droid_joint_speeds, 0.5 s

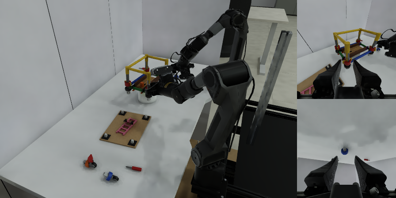R joints 32 92 -43 -50 54 -62, 288 -290 65, 36 -50 -79, 81 58 0, 48. L joints -45 77 -30 -16 -26 14, 291 61 162, 75 -57 -34, -61 -79 0, 34. Camera -31 842 643, 34 -77 -55, -91 -41 0

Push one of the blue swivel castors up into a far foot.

[-0.24, 0.20, 0.11, -0.33, -0.29, 0.25, 0.52, 0.00, 0.00, 0.00, 0.00, 0.00, 0.00, 0.65]
